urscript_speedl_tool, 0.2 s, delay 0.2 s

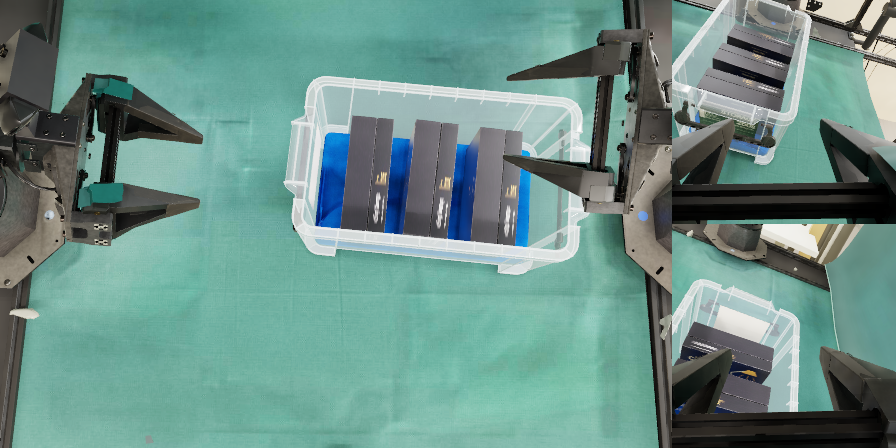R 156 512 195, -95 29 14, 1 -41 91, 65. L -146 530 156, 94 35 -3, 7 -26 -96, 64. Camera 795, -2 98 19, 100 2 0

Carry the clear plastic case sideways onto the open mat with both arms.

speedl(in_tool([-0.050, 0.017, 0.010, 0.27, -0.50, -0.44]), a=5) # right
rq_move(0) # right
speedl(in_tool([0.005, -0.004, 0.062, 0.29, -0.46, -0.37]), a=5) # left
rq_move(2) # left
